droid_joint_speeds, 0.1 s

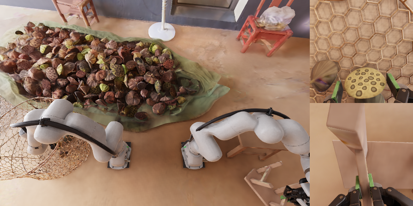R joints -66 44 -59 -98 13 113 107, -336 -822 174, -28 36 -89, 79 62 0, 18. L joints 73 24 12 -128 1 149 -50, 33 832 32, -9 -5 -99, 71 70 -10, 88. Camera -195 33 1257, 46 -2 -89, 0 -100 2

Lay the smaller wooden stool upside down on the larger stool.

[0.00, 0.00, 0.00, 0.00, 0.00, 0.00, 0.00, 1.00, 0.00, -0.03, 0.00, -0.01, 0.00, -0.02, 0.00, 0.00]
